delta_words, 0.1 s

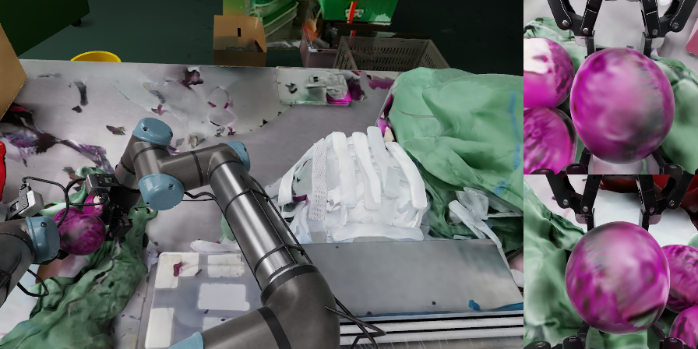R -319 790 452, -45 85 -26, -49 0 87, 52. L -410 786 399, 35 92 19, 50 -1 -87, 52. Camera 902, 6 77 63, 100 -8 0

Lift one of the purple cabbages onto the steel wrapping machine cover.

R right 5 up 52 near 8 tipaway 0 close 1 L right 13 up 53 near 1 tipaway 1 open 1
